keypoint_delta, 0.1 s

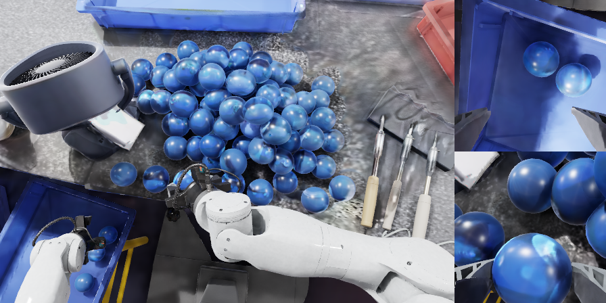R -98 720 131, -42 79 46, 90 31 29, 66. L -454 983 9, -20 96 18, -2 18 -98, 78. Camera 765, 0 96 29, 100 0 0

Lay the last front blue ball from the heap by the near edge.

R500508501489498494512506501 L500500500500501496500499505
